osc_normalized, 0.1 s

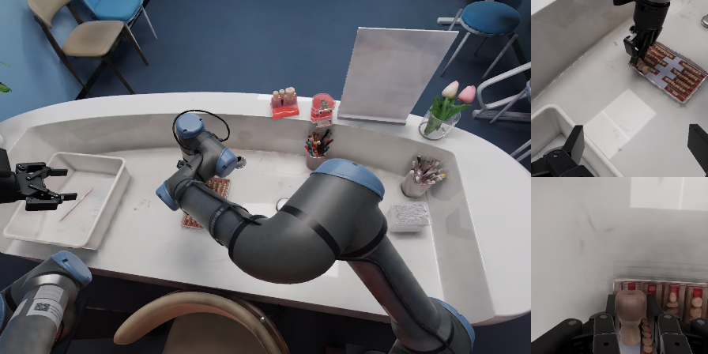R 520 146 34, -1 21 -98, 0 -98 -21, 28. L 340 382 274, 50 -50 -71, -71 -71 -1, 88. Camera 89 -236 869, 48 14 -86, 15 -99 -7

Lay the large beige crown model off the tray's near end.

[0.001, 0.000, 0.044, 0.000, 0.000, 0.000, 1.00, 0.000, 0.000, 0.000, 0.000, 0.000, 0.000, -0.99]
